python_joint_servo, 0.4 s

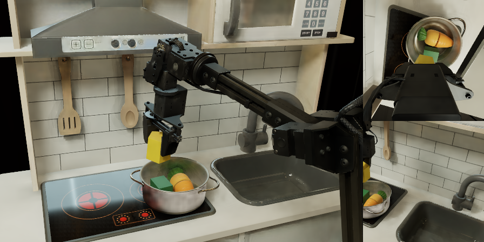R joints 19 15 -25 1 95 94, 346 124 113, 8 6 -100, -96 -27 -9, 40. Camera -207 318 396, 85 -36 -39, -38 -93 3
arm.servo_j([0.338, 0.260, -0.441, 0.010, 1.659, 1.634])
arm.gripper.move(0.040)

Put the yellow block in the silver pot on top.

arm.servo_j([0.286, 0.234, -0.366, 0.036, 1.652, 1.577])
arm.gripper.move(0.030)
